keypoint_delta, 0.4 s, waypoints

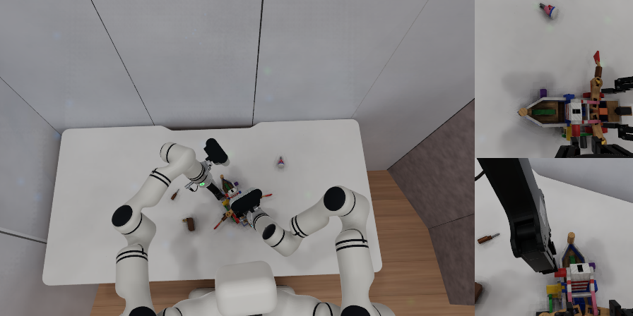R 16 1245 287, -26 83 48, 86 -2 51, 46. L -57 1220 314, 32 94 -9, 52 -25 -82, 21. Camera 1350, 0 94 34, 100 0 0

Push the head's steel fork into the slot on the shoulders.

R552510534520489546543486515 L488451503503499497499501505
